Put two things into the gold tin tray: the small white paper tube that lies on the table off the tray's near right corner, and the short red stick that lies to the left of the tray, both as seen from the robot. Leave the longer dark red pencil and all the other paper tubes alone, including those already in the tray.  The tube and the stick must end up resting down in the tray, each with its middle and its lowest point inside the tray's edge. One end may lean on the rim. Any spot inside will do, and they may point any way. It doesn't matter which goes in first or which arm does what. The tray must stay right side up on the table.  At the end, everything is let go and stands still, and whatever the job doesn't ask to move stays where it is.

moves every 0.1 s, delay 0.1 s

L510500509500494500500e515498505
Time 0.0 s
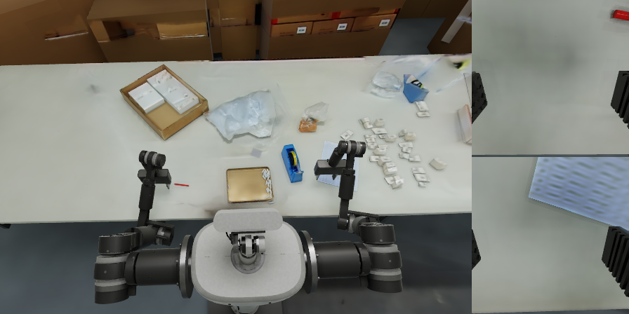C557 R607813414501600502600499500080e617795346 L391818405500600498600500502080e391797339

R503499499 L536499526501483499500e549491516
R504499499 L557495536502477499500e573483522
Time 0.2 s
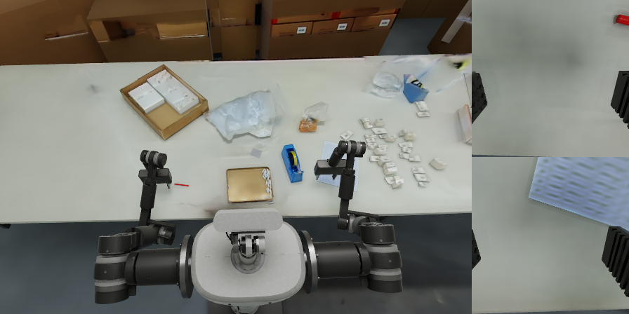C557 R607813414501600502600499500080e617795346 L393819408499600498599501511080e396797340

R502499500 L554492528501483499500e563482517
L530494511500494498500e530490508
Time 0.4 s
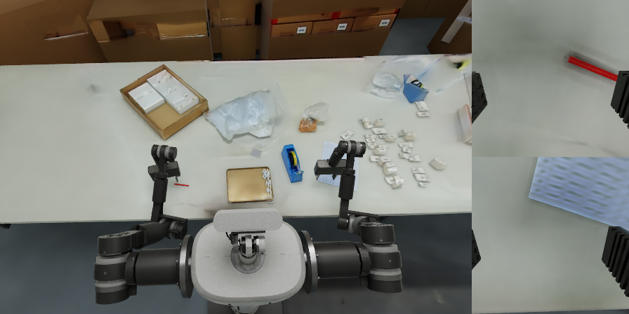C557 R607813414501600502600499500080e617795346 L404818415499600499596501526080e408794345

L511497502
L503498500
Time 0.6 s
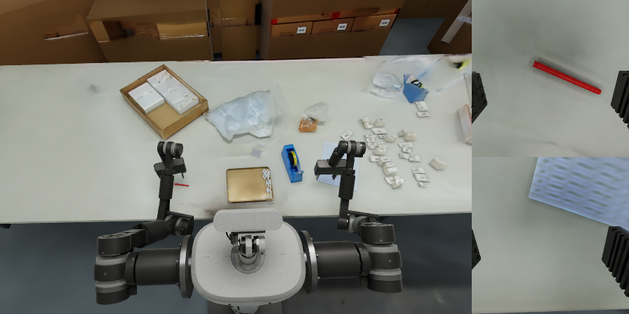C557 R607813414501600502600499500080e617795346 L409817418500600499596500529080e414792347

L502498500
L502498500
L502499500
L502499500
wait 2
R492501499e497501500
R469503496499498501500e489501500
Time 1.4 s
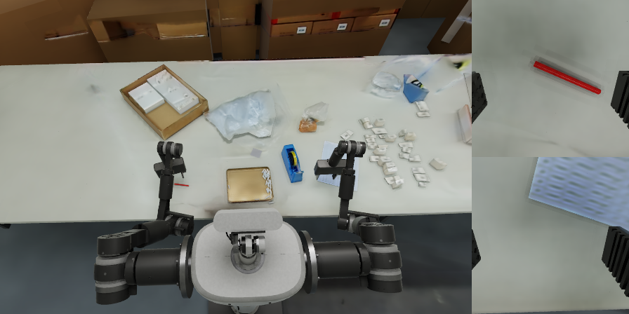C557 R607813414501600502600499500080e617795346 L409817418500600500596500529080e414792347

R441504491498496501500e479502501
R420504485498494501500e471502501
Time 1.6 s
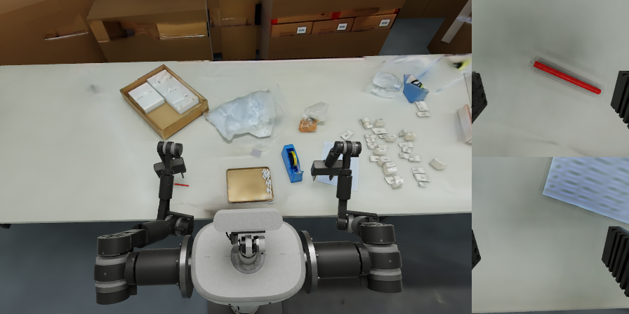C557 R600814412502600501600498500080e615795346 L409817418500600500596500529080e414792347

R407501477499492501500e466502500
R404498469499492501500e464501500
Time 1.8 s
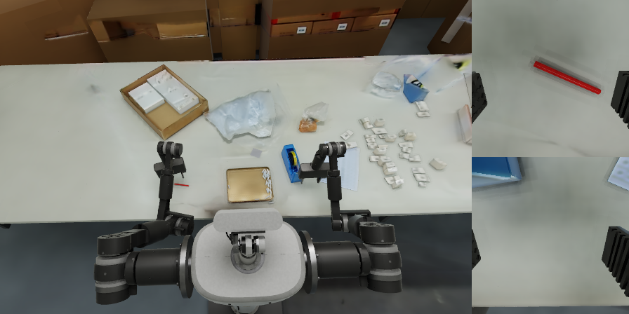C557 R577815406501600499600499506080e607796346 L409817418500600500596500529080e414792347

R411496465500492501500e465499500
R423494464501492501500e469498499
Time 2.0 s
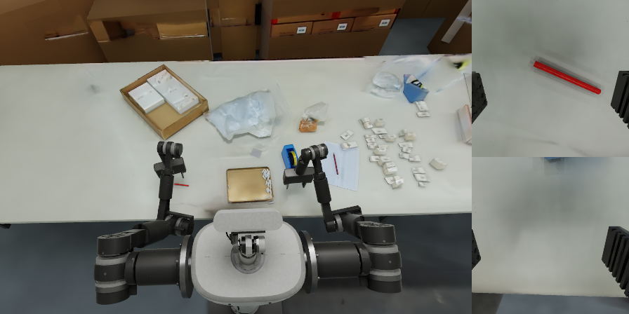C557 R558814399500600499599500510080e600796346 L409817418500600500596500529080e414792347

R443494469501494500500e476498500
R466496481501496500500e485498500
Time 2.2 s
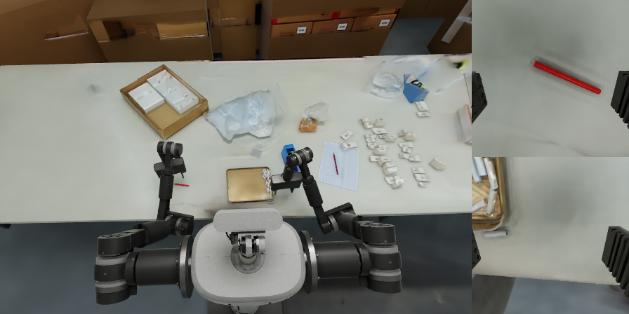C557 R548813393500600499599500514080e595796346 L409817418500600500596500529080e414792347

R486498493e494499500
R497499498
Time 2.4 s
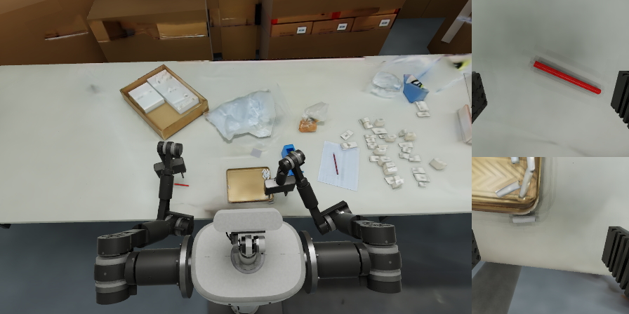C557 R542812389500600500599500517080e593795346 L409817417500600500596500529080e414792347

hold
hold
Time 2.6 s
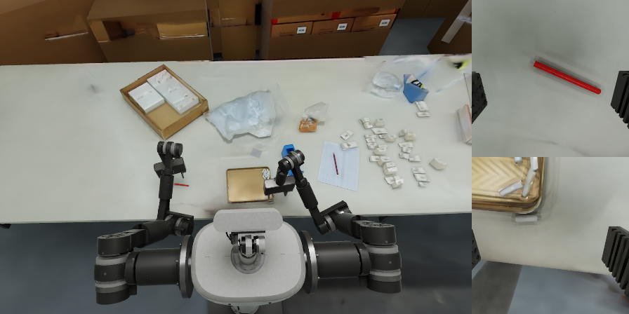C557 R542812389500600500599500517080e592795346 L409817417500600500596500529080e414792347

hold
R497504497500499500463 L503502498500493501460
R493507493500498500463 L507504496500486501460
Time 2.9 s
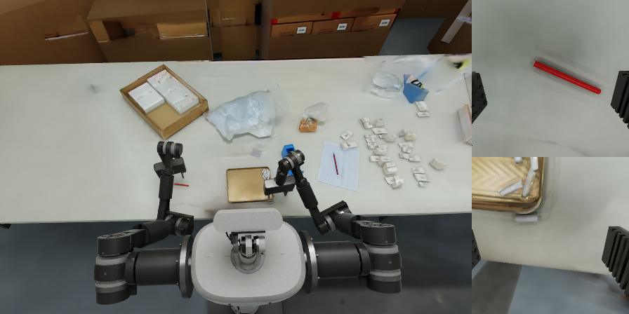C557 R542812389500600500599500517072e592795346 L409817417500600500595500532072e415792347

R495505494499499500479 L507504497500490500460
R495507494499499500495 L507504497500490499477e493505496
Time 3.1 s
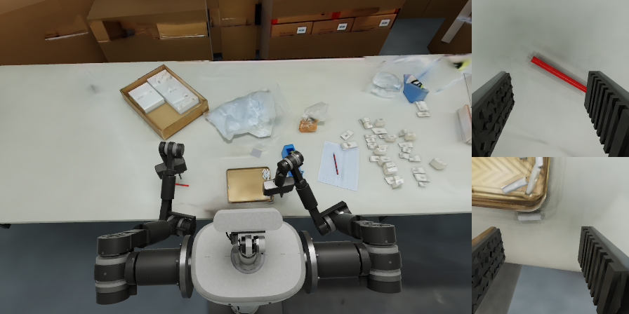C557 R540813387500600500598500518046e592796345 L410817417499600500591501542033e417792346

R494509494e507501498 L508505496500485500490e491506495
R496507494e509500501 L503505497500490501500
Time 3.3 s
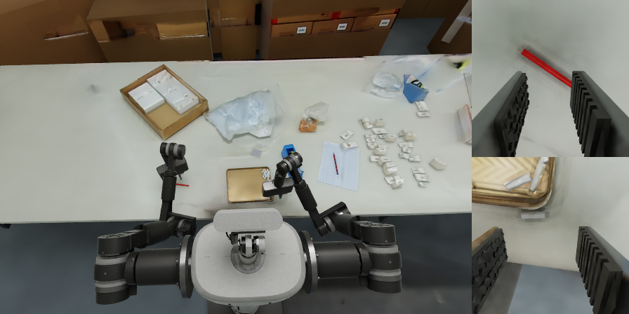C557 R539815386499600500598501519045e592796344 L412818416500600500586500550026e416792345

R499507497500498500500 L504505498500491500500
R498509497 L505506498500488500500
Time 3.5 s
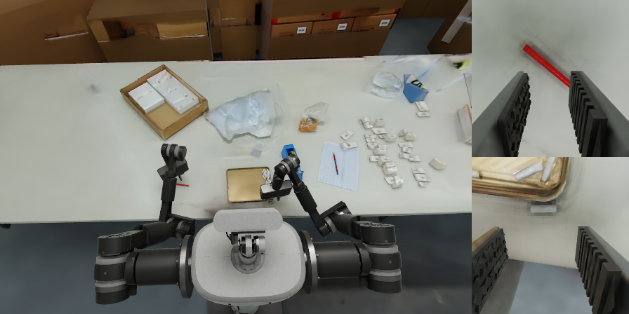C557 R537816385499600500598501520044e593796344 L412819415499600500582501557024e416793344

R498510496 L505506497500489499500e492505496
R498509497500499499500 L504506498500490499500e485505497
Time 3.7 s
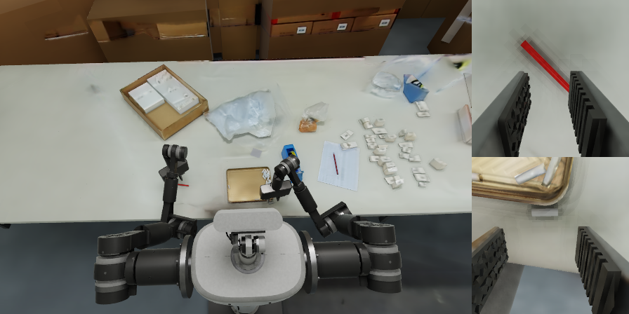C557 R537817385499600500598501520044e594797343 L414820415500600500577500564024e417794343

R499508498e509499502 L498506499500491501500
R500508499e511498503 L500506499500492501500
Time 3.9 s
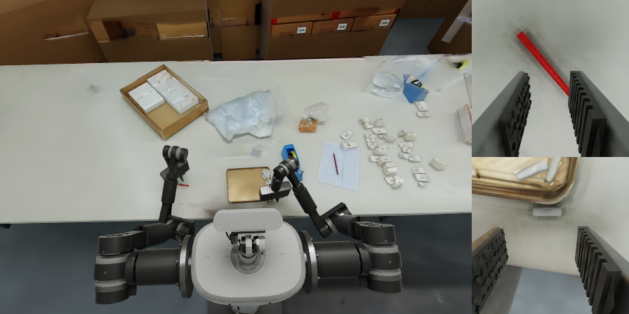C557 R536820384499600500598501521044e594797343 L414821415500600500571500570024e415794343

R501507499500499500500 L501505499500493500500e492503498
R501504499 L502503499500495500500e486503500
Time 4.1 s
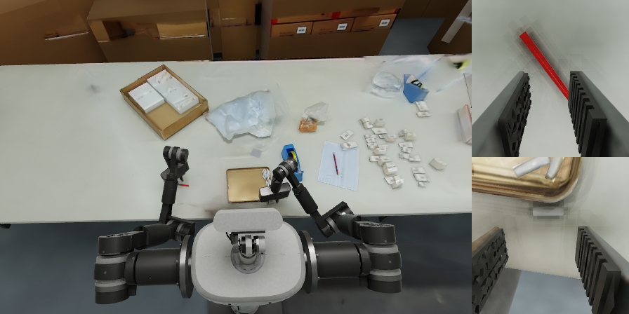C557 R536821384499600500598501521044e596797343 L415823415500600500567500574024e414795342

R501504500 L498504500500490501500
R500505500 L499505500500484500500
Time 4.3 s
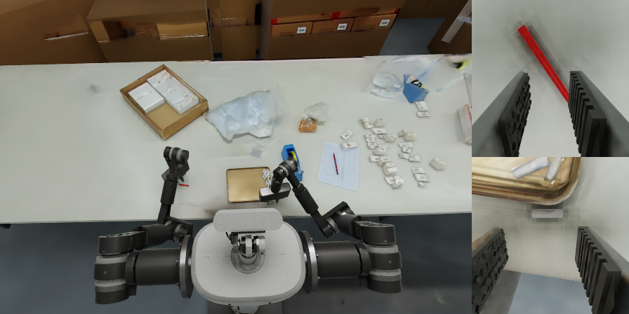C557 R536822384499600500598501521044e597797343 L414823415499600500560500580024e413795342

R500505500e508498504 L501505499500483500500
R500504500e509497505 L501504499500484500500e495502499
